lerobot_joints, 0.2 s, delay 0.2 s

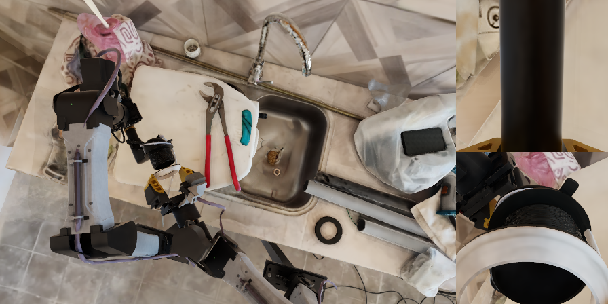R joints 71 98 58 31 27 45, 236 221 247, 71 69 -13, 46 -60 -66, 76. L joints 20 107 109 -80 -10 -19, 356 392 211, 13 24 -96, 65 -75 -10, 27. Camera 258 67 858, 12 3 -99, 26 -97 0
{"right_j1.pos": 70.7, "right_j2.pos": 97.6, "right_j3.pos": 58.2, "right_j4.pos": 31.2, "right_j5.pos": 26.7, "right_j6.pos": 44.8, "right_grip.pos": 81, "left_j1.pos": 20.2, "left_j2.pos": 107.0, "left_j3.pos": 108.6, "left_j4.pos": -79.8, "left_j5.pos": -10.2, "left_j6.pos": -18.8, "left_grip.pos": 29}

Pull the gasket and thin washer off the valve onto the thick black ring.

{"right_j1.pos": 71.1, "right_j2.pos": 95.7, "right_j3.pos": 56.5, "right_j4.pos": 31.0, "right_j5.pos": 27.6, "right_j6.pos": 44.7, "right_grip.pos": 76, "left_j1.pos": 20.2, "left_j2.pos": 107.0, "left_j3.pos": 108.6, "left_j4.pos": -79.8, "left_j5.pos": -10.2, "left_j6.pos": -18.8, "left_grip.pos": 0}
